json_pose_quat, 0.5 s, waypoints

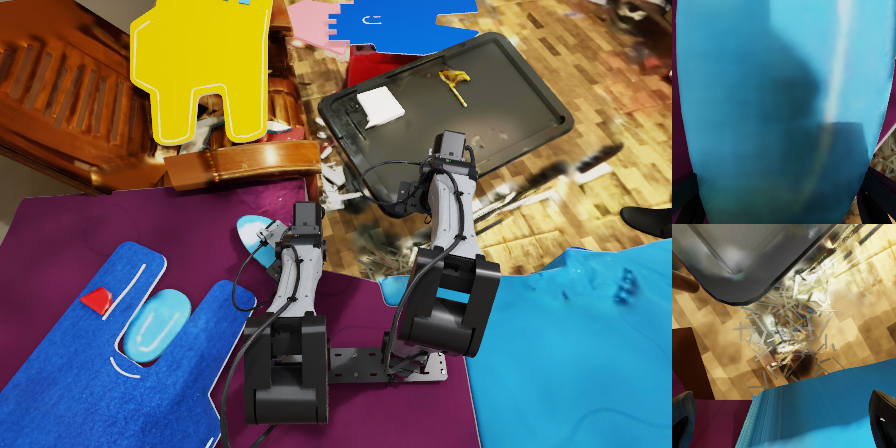R 318 -175 130, 32 -8 -95, -25 -97 0, 98. L 227 142 50, 29 30 -91, 75 -66 1, 82. Camera -104 29 838, 48 1 -88, -2 -100 -2
{"right": {"position": [0.318, -0.175, 0.130], "rotation": [0.020, 0.978, -0.125, 0.164], "gripper": 0.098}, "left": {"position": [0.227, 0.142, 0.050], "rotation": [0.081, -0.890, -0.402, -0.198], "gripper": 0.082}}

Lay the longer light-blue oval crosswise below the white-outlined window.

{"left": {"position": [0.215, 0.200, 0.080], "rotation": [0.091, -0.885, -0.420, -0.179], "gripper": 0.041}}
